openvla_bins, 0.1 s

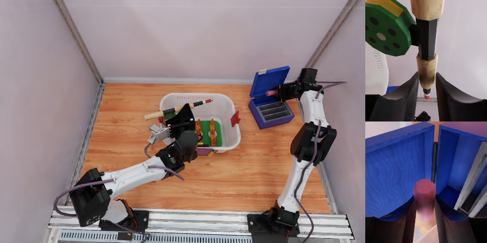R 457 -147 1063, -12 -16 98, 20 96 18, 24. L 11 -46 791, -23 -82 52, -3 -53 -85, 24. Camera 970, -1 -51 -86

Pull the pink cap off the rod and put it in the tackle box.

128 129 130 128 128 128 0 128 128 128 128 128 128 0
